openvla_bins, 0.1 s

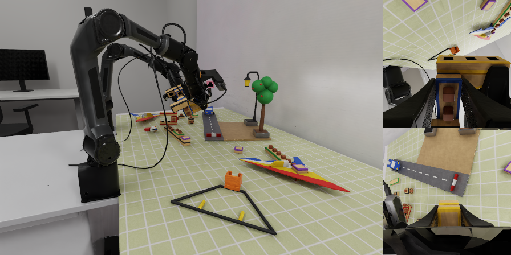R 42 -94 831, 28 56 78, 30 72 -63, 31. L -29 -99 844, 29 72 -63, 92 -40 -3, 31. Camera 319, 1 -96 -28

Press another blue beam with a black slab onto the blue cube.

128 128 128 128 128 127 0 128 128 128 128 128 128 0
